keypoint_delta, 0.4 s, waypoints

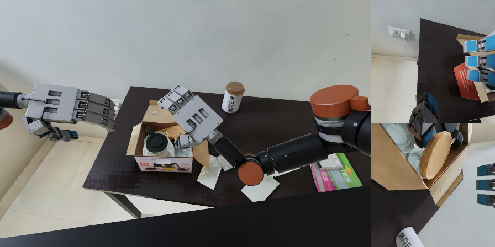R -25 519 390, -7 91 41, 16 42 -89, 116, tips -101 -40 148, -147 -178 140, -117 -194 137, -91 -215 134. L -342 490 359, -7 93 35, 88 -11 47, 83, tips -101 53 142, -125 156 144, -94 167 143, -62 176 139. Base. Head -8 52. Camera 682, 0 79 61, 100 0 0

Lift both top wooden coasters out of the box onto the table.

R500499495504502477489480563t501487495i528539505m527540504r526541504 L500500500504499502496499498t500502499i499501500m501499500r501499500 B500500499 E501500
